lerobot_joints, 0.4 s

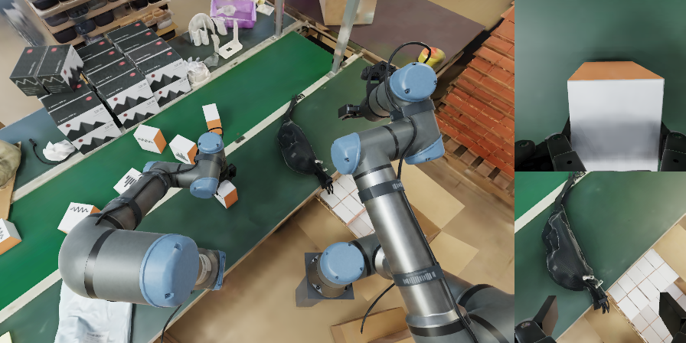R joints -72 -55 -111 -77 83 15, 379 -330 430, 47 2 -88, 2 -100 -1, 88. L joints -96 -79 -139 -52 91 -49, 316 117 84, 1 1 -100, 68 -73 0, 63. Camera -190 -45 1094, 50 2 -87, 1 -100 -2
{"right_j1.pos": -72.0, "right_j2.pos": -55.0, "right_j3.pos": -110.9, "right_j4.pos": -76.6, "right_j5.pos": 83.0, "right_j6.pos": 14.8, "right_grip.pos": 100, "left_j1.pos": -95.5, "left_j2.pos": -79.4, "left_j3.pos": -139.0, "left_j4.pos": -51.5, "left_j5.pos": 90.5, "left_j6.pos": -49.4, "left_grip.pos": 72}

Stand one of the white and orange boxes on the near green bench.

{"right_j1.pos": -72.0, "right_j2.pos": -55.0, "right_j3.pos": -110.9, "right_j4.pos": -76.6, "right_j5.pos": 83.0, "right_j6.pos": 14.8, "right_grip.pos": 100, "left_j1.pos": -95.5, "left_j2.pos": -79.2, "left_j3.pos": -139.0, "left_j4.pos": -51.7, "left_j5.pos": 90.5, "left_j6.pos": -49.4, "left_grip.pos": 100}
